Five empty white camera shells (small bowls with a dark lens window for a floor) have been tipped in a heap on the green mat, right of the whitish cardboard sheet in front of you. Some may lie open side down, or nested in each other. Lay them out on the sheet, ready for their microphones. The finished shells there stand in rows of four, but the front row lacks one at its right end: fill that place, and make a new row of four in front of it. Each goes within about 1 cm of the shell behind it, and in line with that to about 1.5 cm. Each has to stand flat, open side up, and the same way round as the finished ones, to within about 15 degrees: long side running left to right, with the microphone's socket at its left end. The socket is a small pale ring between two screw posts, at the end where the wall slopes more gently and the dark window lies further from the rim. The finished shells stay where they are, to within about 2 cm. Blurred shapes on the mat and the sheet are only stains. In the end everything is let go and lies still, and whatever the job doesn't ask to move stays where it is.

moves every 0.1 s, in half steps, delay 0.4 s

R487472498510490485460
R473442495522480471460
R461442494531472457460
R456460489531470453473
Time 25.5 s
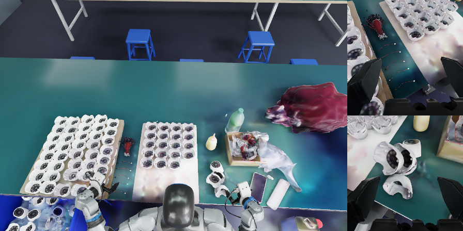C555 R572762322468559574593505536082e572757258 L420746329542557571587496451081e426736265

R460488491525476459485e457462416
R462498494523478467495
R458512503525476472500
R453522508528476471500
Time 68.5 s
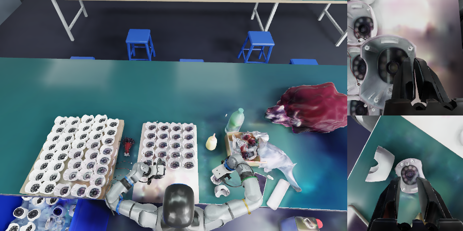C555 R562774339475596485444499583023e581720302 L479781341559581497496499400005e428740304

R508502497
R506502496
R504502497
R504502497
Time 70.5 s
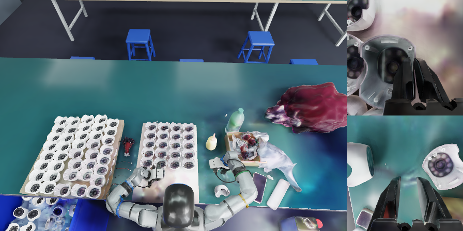C555 R563780350487599491506510599023e576722310 L478793342559580507501508400005e428745301

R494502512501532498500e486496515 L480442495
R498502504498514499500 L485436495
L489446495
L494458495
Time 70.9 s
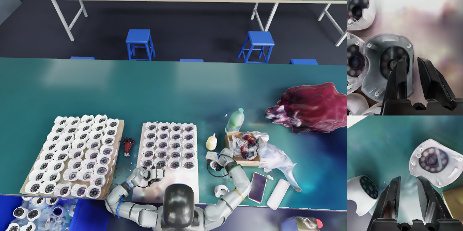C555 R560782354489599494548511587023e572723315 L476790342558581507500509400015e427743300

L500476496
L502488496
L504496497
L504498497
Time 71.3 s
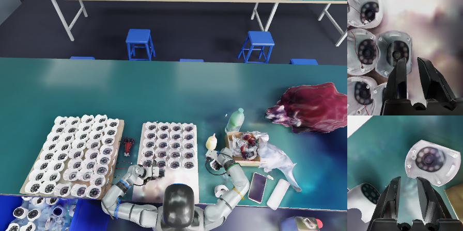C555 R561782355489599494553511584023e571723317 L472781342558581507500509400015e426737298

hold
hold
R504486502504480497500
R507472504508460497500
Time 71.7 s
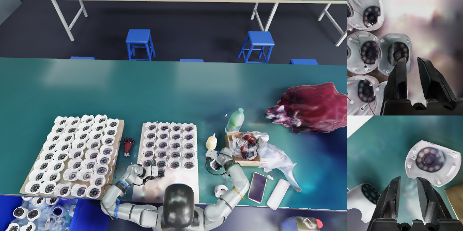C555 R560783355489599494553512584023e571722317 L472780342559581507500509400015e426736298

R513464505512434495500
R516464504512420495500
R518476505511412492500
R520486505509410491500
R521502506509410491500
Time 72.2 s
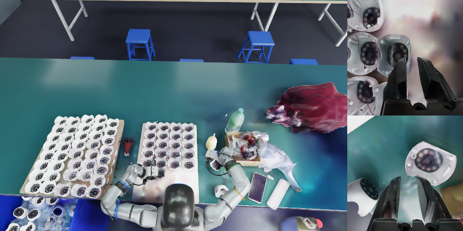C555 R561779355490599495537508593022e572721315 L473780341560580507500508400015e426736298

R524516505507412490500
R522530505507418490500
R518536505507424490500
R513538502504440493500
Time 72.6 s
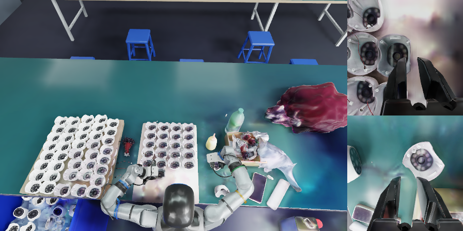C555 R564776356496600498484501599022e574720313 L473780341559580506500508400015e426736298

R511534501501454494500
R506522501500474496500
R504510500501488498500
R504504497
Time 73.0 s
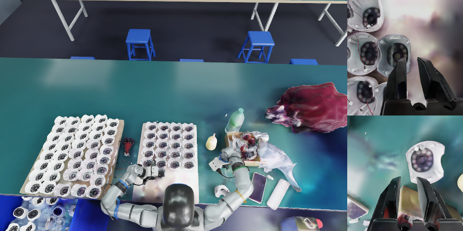C555 R567781357502600501442500582022e574722313 L473780341559580506500508400015e426736298

hold
R502502496
hold
hold
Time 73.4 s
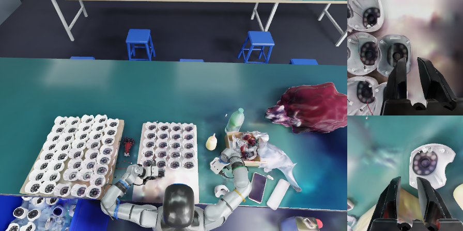C555 R568784358503600502433501574022e573724315 L473780341559580506500508400015e426736298

hold
hold
hold
R495518502500500504500
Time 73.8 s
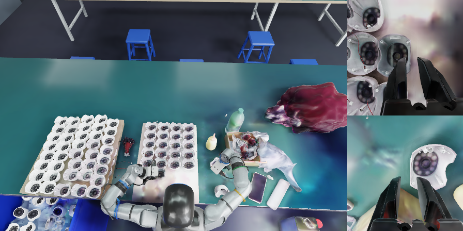C555 R568784357503600502433501574022e573724315 L473780341559580506500508400015e426736298

R487538503502500510500
R491544504503500508500
R495538506
R499528506
R500524504
R501514503
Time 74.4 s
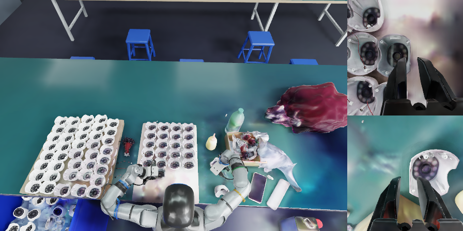C555 R567789357499600502433498575022e573726315 L473780341560580506500508400015e426736298

R502506501
R502502501500500500477
R502500501498500499478
R502500501498500499491
